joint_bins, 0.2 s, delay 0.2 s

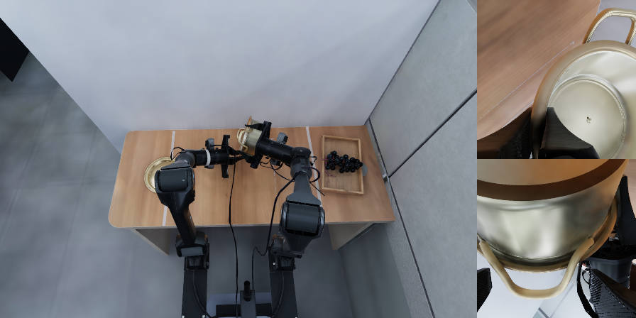R joints -10 84 -46 86 58 27, 349 -18 215, 56 76 -34, -76 30 -58, 89. L joints 4 105 -48 -84 61 2, 353 -3 96, 33 -84 -44, 76 -4 64, 12. Camera -196 -21 1037, 49 3 -87, 1 -100 -2

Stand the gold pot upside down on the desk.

128 129 128 129 128 127 250 128 128 128 128 128 128 0
